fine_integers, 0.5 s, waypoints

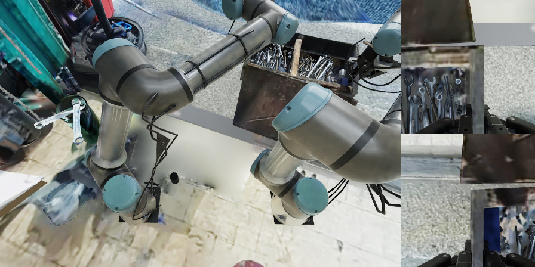R 414 -519 304, 1 0 -100, 32 95 0, 15. L 546 -142 300, 1 0 -100, 35 94 0, 15. Camera -169 49 977, 46 1 -89, 1 -100 0
41426,-51921,30426,5026,30867,-5,1528,54587,-14169,30034,5562,30773,24,1533

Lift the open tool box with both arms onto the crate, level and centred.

41569,-52247,29995,5000,30798,-121,0,54591,-14280,29712,5542,30729,-69,37
